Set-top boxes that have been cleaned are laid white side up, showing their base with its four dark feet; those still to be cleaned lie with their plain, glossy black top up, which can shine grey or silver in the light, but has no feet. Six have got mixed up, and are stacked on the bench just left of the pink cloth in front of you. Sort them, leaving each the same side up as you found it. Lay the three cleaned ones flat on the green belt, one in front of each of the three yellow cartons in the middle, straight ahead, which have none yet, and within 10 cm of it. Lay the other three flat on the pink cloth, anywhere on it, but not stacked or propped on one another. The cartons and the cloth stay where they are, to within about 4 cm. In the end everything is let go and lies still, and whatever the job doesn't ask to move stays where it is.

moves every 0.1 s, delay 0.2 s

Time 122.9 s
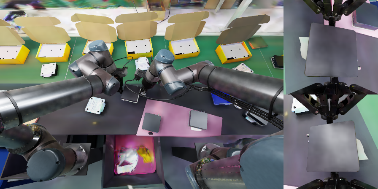C567 R498672321465592483524527593000 L469673325522592469478473406000

R519497490 L529493489
R520497490 L530493489
R521497489 L530493489
R521497489 L530494489
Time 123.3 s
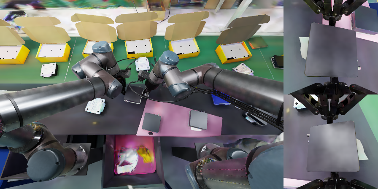C567 R502672319465592483524526593000 L474673323522592469478473406000

R521497489 L531494488
R517497491 L526494491
R516497491 L526495490
R517498491 L526495490
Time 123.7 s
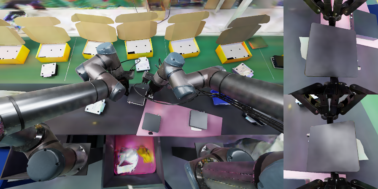C567 R508671317465592483524526593000 L479672320522592469478474406000

R518498491 L528495490
R519498490 L529496489
R520498490 L530496489
R521498489 L530496489
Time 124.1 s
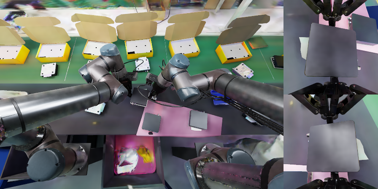C567 R512671314465592483524526593000 L483672318522592469478474406000

R521498489 L530496489
R521498489 L531496489
R516498491 L526496491
R516498491 L526496491
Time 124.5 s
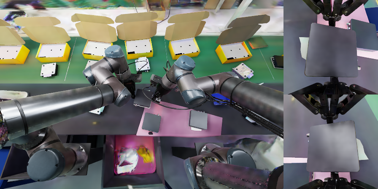C567 R518671312465592483524526593000 L489672316522592469478474406000

R516498491 L526496490
R518498491 L528496490
R519498490 L529496489
R520499490 L530496489
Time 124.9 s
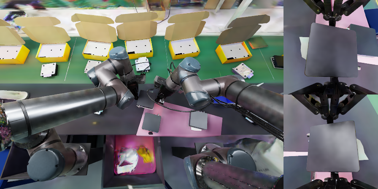C567 R522671310465592483524526593000 L493672314522592469478474406000

R521499489 L530496489
R521499489 L530496488
R521499489 L531496488
R517499491 L526496490
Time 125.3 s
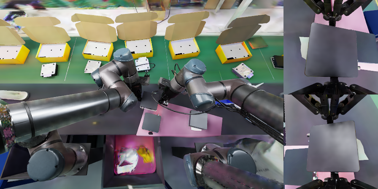C567 R527671308465592483524526593000 L499672311522592469478474406000

R516499491 L526496490
R516498491 L526496490
R518498490 L527496490
R519499490 L529496489
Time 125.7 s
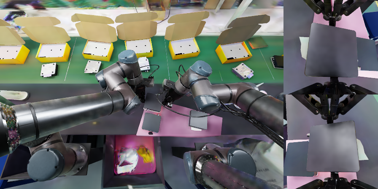C567 R532671305465592483524526594000 L504672309522592469478474406000

R520499489 L530497489
R520499489 L530497489
R520499489 L530496488
R520499489 L530496488
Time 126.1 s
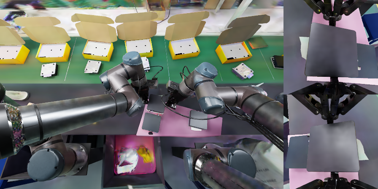C567 R537670303465592483524526594000 L509672307522592469478474406000

R516499491 L526496490
R516500491 L526497490
R517500491 L526497490
R518500490 L528497490
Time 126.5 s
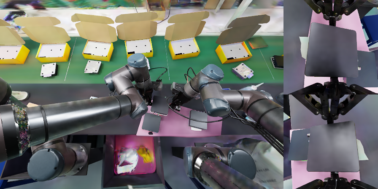C567 R542670301465592483524526594000 L514672305522592469478474406000

R519500489 L529497489500501498500
R520501489 L530497489
R520501488 L530497489
R520501488 L530497488
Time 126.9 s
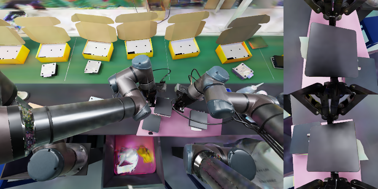C567 R547670299465592483524526594000 L518672302522592469477474406000

R521501488 L530497488
R516501490 L526497490
R516501490 L526498490
R516502490 L526498490
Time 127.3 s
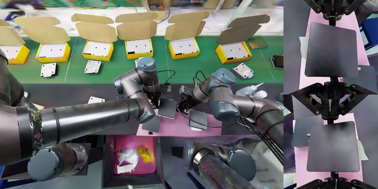C567 R552671296465592483524526594000 L524672300522592469477474406000

R517502490 L527499490
R518503489 L528499489
R519503489 L528499489
R515503491 L525499491
